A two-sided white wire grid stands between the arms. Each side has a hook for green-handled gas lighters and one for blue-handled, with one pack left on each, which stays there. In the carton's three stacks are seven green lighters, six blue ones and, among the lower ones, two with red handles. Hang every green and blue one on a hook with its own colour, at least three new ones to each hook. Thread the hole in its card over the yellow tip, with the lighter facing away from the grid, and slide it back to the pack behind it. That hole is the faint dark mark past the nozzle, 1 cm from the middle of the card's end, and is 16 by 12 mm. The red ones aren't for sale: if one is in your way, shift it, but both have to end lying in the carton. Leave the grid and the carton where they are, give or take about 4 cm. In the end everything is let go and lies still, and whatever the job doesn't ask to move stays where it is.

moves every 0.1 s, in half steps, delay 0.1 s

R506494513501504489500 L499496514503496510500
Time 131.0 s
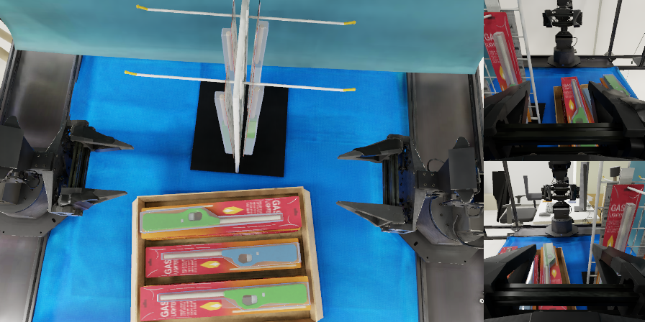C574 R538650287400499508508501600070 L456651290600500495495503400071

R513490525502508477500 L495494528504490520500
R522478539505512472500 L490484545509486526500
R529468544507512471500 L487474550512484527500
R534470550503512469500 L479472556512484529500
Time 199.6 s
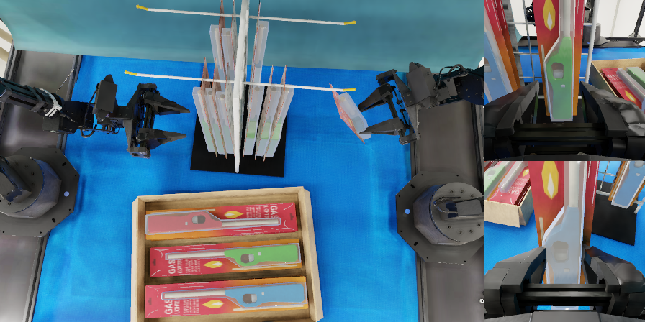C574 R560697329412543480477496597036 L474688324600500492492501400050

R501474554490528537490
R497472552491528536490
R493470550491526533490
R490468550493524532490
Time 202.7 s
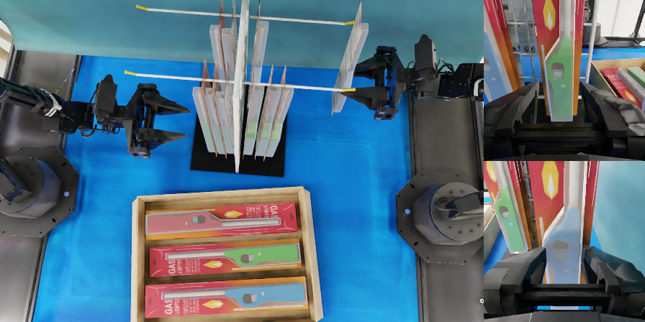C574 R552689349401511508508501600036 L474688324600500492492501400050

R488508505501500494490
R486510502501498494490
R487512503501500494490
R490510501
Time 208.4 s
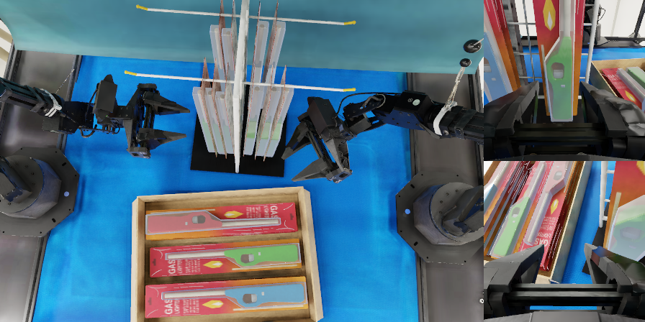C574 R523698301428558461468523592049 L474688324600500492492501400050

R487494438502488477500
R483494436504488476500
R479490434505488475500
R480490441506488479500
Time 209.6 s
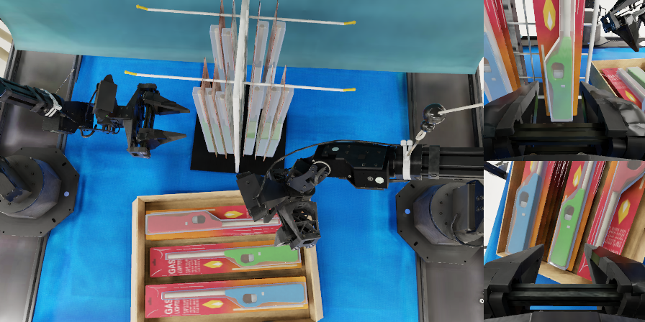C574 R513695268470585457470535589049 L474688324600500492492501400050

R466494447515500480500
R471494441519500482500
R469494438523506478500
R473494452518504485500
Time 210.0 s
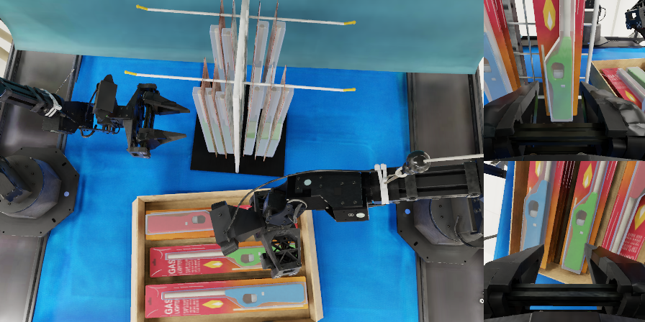C574 R509695258483592466477530593049 L474688324600500492492501400050

R478498448521504485500
R479498447526508484500
R482500460519506489500
R487502456519504492500
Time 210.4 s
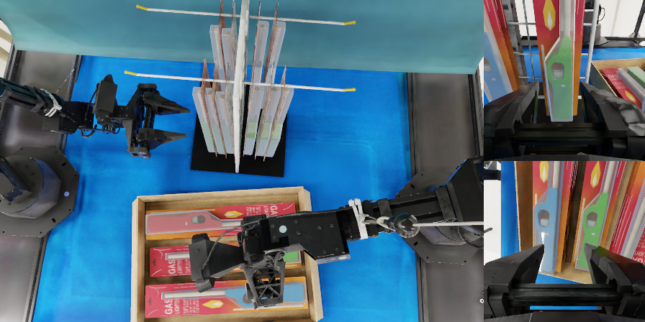C574 R506695249494598479485520597049 L474688324600500492492501400050

R488506463521510490500
R488504471519510492500
R493510472515504496500
R493514482510502499500
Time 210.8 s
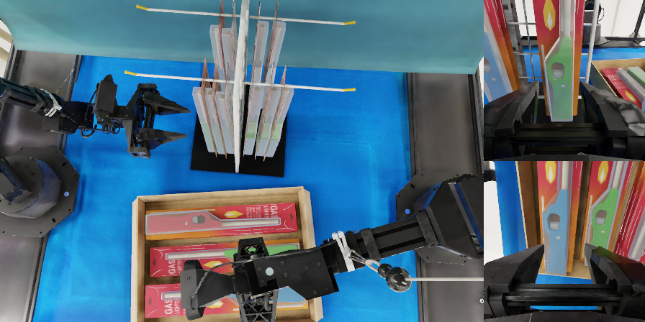C574 R506697243501600491491510599049 L474688324600500492492501400050

R493516488508504501500
R492512491507504502500
R491510489505502503500
R491510489505502503500
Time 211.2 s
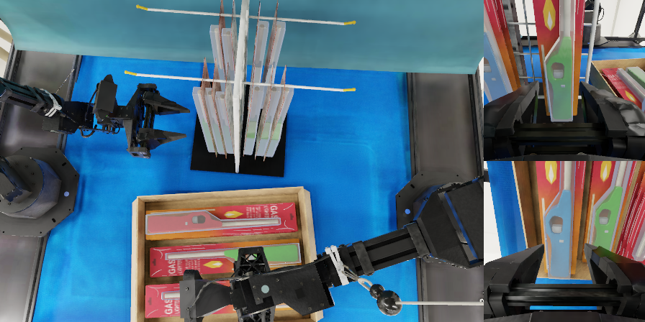C574 R506700241503600496493504600049 L474688324600500492492501400050

R493508488504502502500
R491506489
R492502494
R492498496
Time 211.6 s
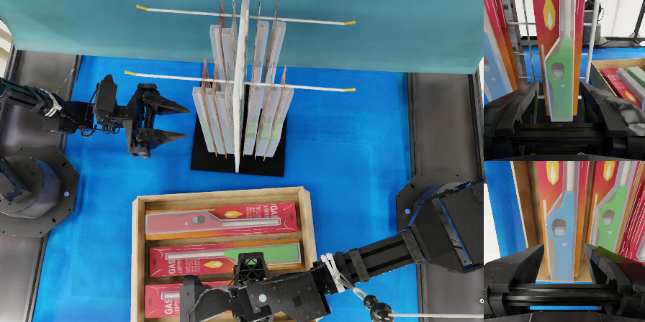C574 R506702240505600498494502600049 L474688324600500492492501400050

R490496498
R490496498
R493496498
R496498498
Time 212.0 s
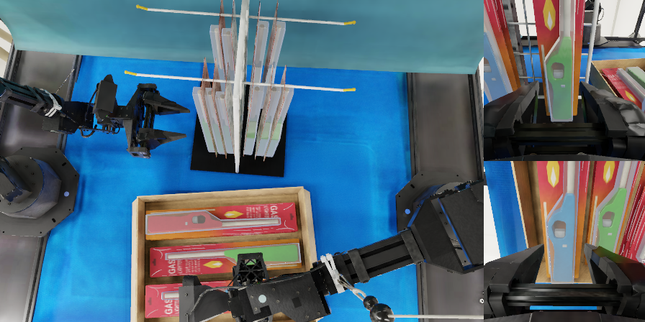C574 R505702240503600498494502600049 L474688324600500492492501400050

hold
hold
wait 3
R499518498503502500500
R499534498
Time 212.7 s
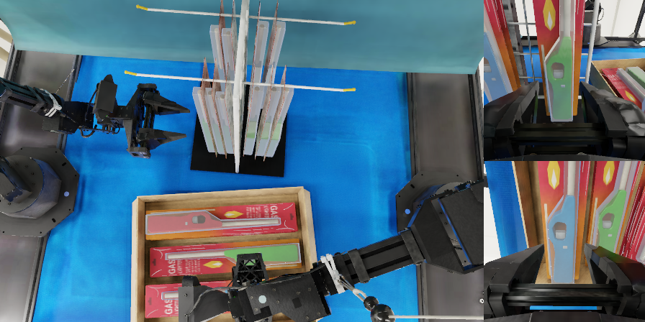C574 R504702240502600498495502600049 L474688324600500492492501400050

R502538499
R506542501
R507538502
R508534504
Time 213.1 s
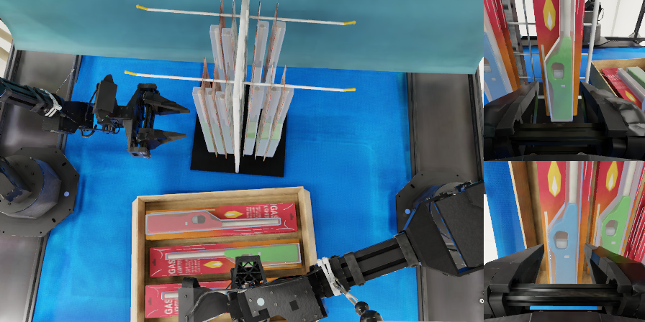C574 R504707239501600499495501600049 L474688324600500492492501400050

R510532502
R508530504
R508528504
R508526504
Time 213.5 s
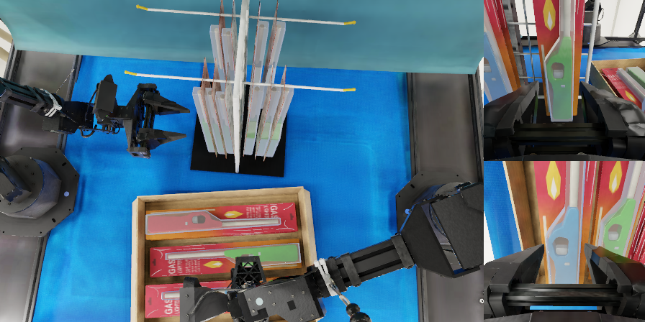C574 R504710239501600499495501600049 L474688324600500492492501400050

R508526504
R509522505
R508516504
R508512504
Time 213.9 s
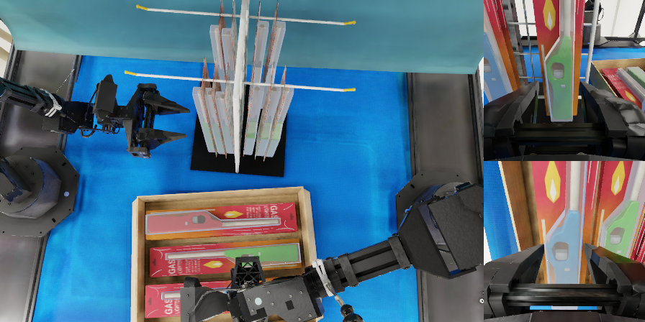C574 R503713239501600499495501600049 L474688324600500492492501400050

R509512505
R509512505
R510510502
R507508502
R504504502
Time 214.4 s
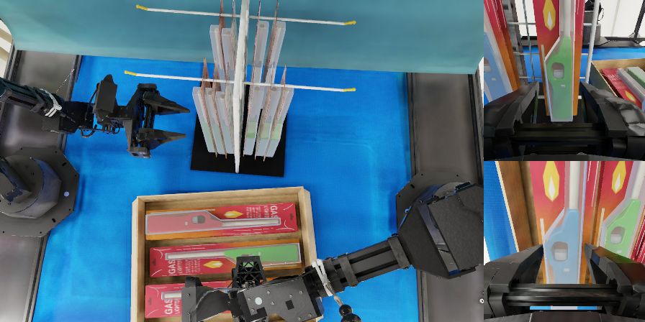C574 R504714239502600499495501600049 L474688324600500492492501400050

R503504500
R501500502
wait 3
R500500500501500502460
R500500500501500502460
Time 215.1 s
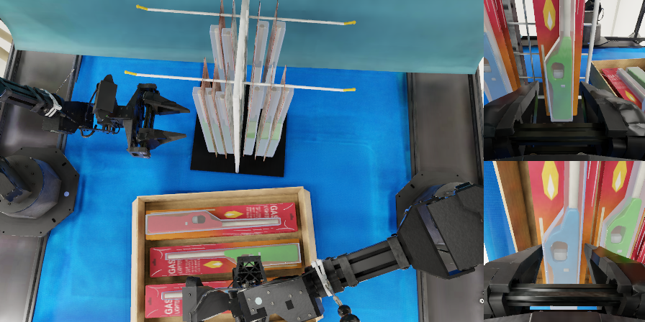C574 R505714240502600499495501600043 L474688324600500492492501400050

R499500498501500502464
R500500500500500500465
R500500500500500500465
hold
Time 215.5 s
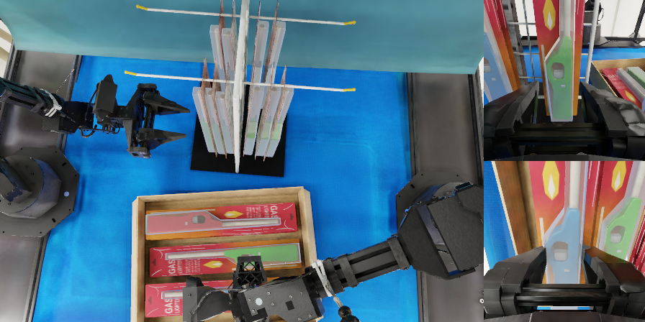C574 R505714240502600500495500600036 L474688324600500492492501400050

hold
R500468500
R500438500
R507420520488494502490
R511408538475488508490
R520426561469486510490
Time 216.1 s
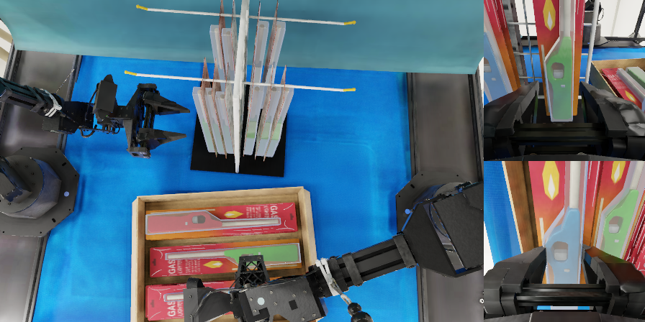C574 R507708240505600497491503600036 L474688324600500492492501400050

R527448579468488511490
R523466564474492509490
R528474558476494512490
R536478559475492513490
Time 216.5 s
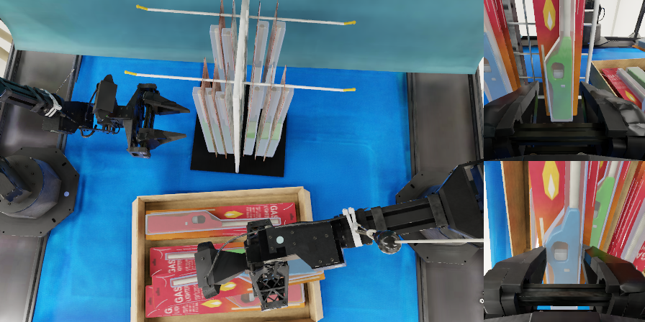C574 R512701251501598481482519597036 L474688324600500492492501400050

R540478563476492515490
R541484570476494515490
R544488568477496516490
R548492567479496518490
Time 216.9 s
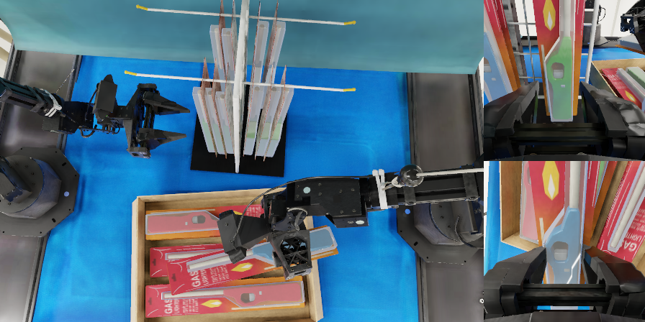C574 R520699263495594466473531591036 L474688324600500492492501400050

R529492544485500513490
R530494542486502514490
R540496545484498516490
R547494560483498520490
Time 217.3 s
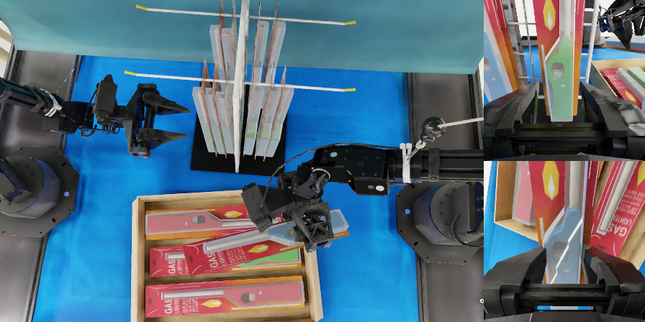C574 R526699270489590459468536588036 L474688324600500492492501400050

R530496545487502513490
R533498543489504515490
R543500542485500520490
R549500555485502523490
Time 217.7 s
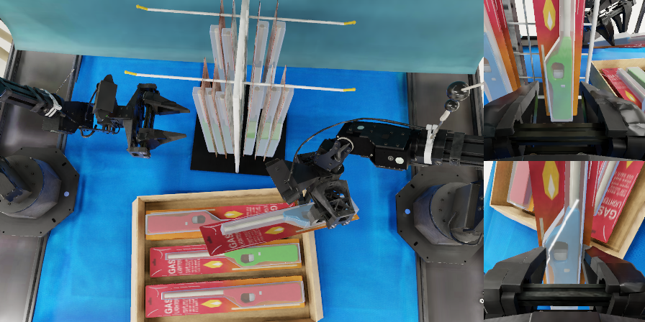C574 R533699278480586453462538584036 L474688324600500492492501400050

R551498561486506524490
R555496556486506527490
R550496550488506526490
R548496551490508529490
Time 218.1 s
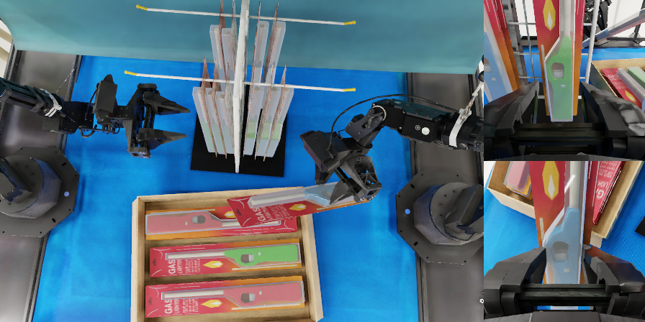C574 R543698289467579448457536583036 L474688324600500492492501400050

R549496553490508532490
R541494546492510528490
R538494549490516529490
R539494553490520535490
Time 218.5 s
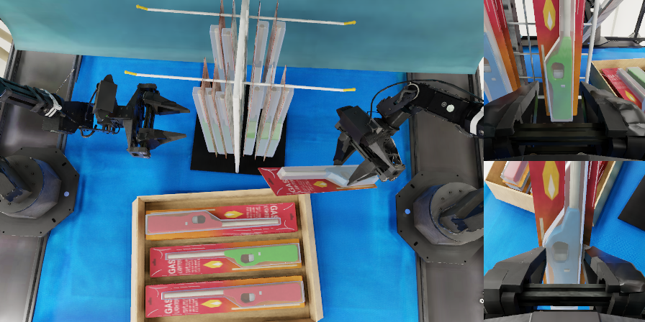C574 R552697299450569448453529584036 L474688324600500492492501400050

R539494562487528534490
R534498563483534533490
R526500559483536530490
R522500560483538530490
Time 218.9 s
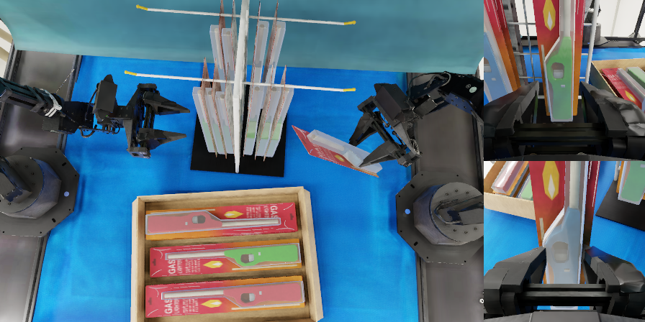C574 R558697309431557455462524589036 L474688324600500492492501400050

R519498560485538528490
R519496563485538528490
R514494564488536529490
R511492566490536532490
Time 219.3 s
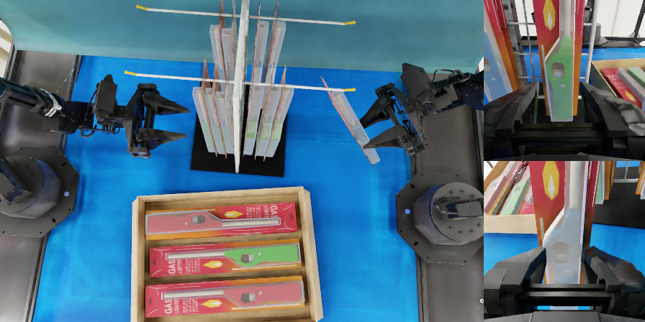C574 R561696320415543469478524594036 L474688324600500492492501400050

R505486569497536534490
R504482570501534533490
R498476569507530533490
R494474568511528532490
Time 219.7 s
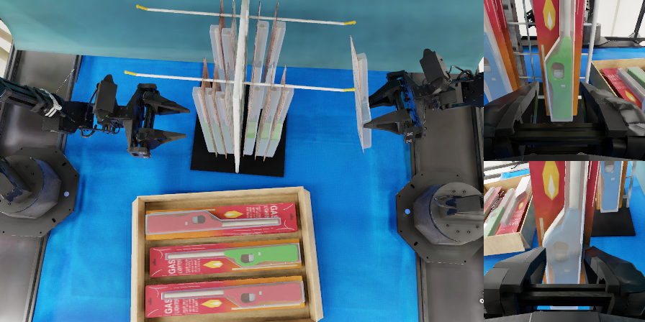C574 R562694332405528487493521598036 L474688324600500492492501400050

R489470564517524530490
R486468561519520526490
R489476543513512518490
R484480534513508515490
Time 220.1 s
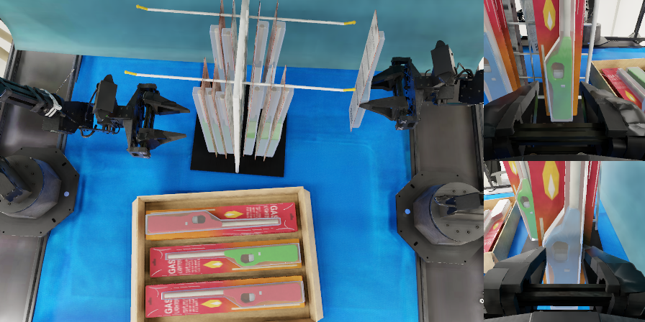C574 R561689342401515502504510599036 L474688324600500492492501400050

R482480528512508514490
R482480528512508514490
R481490521506504508490
R482498515
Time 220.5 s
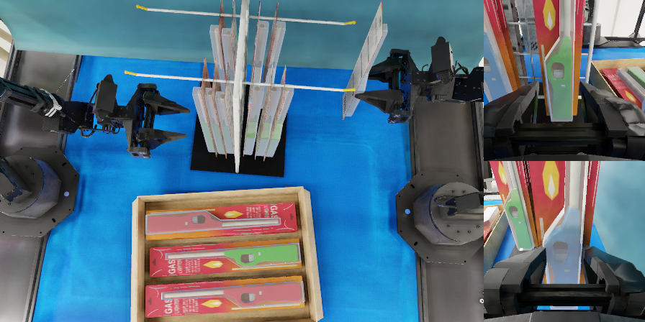C574 R558687347401509507508503600036 L474688324600500492492501400050

R482502513503500500490
R483504511
R483502511503502500490
R484502508
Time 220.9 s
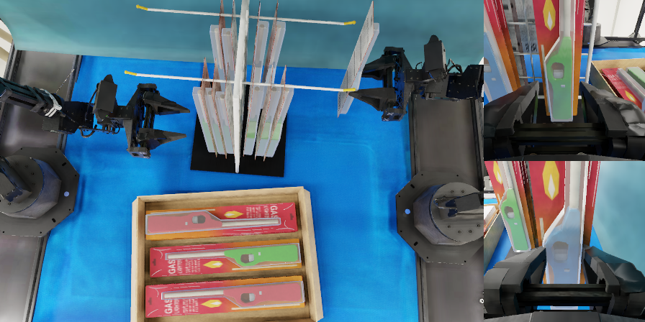C574 R555687348401510508508502600036 L474688324600500492492501400050

R489502509
R494500508
R498498510
R498498507
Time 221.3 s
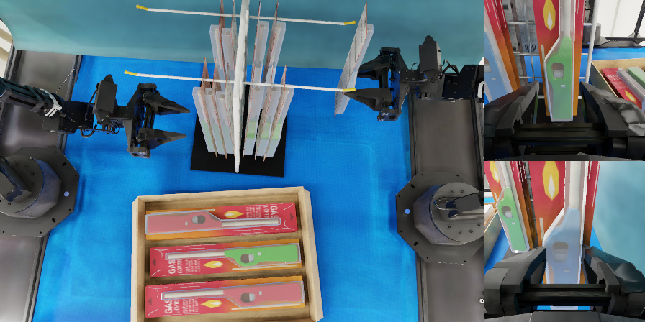C574 R554688348401511508508501600036 L474688324600500492492501400050

R498496507
R499498506
R499498506
hold
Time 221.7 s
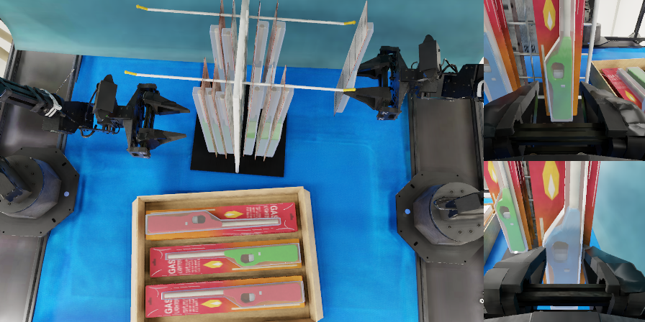C574 R554688349401510508509501600036 L474688324600500492492501400050

hold
hold
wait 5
R494502499499498496490
R492504499502498493490
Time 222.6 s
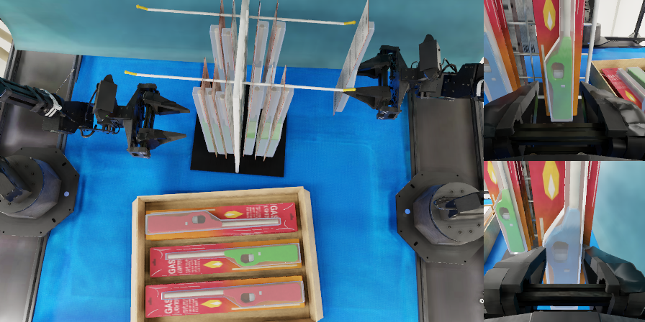C574 R554688349401509508509501600036 L474688324600500492492501400050

R487506497501498492490
R487504497501498494490
R486504499
R487504500499500496490
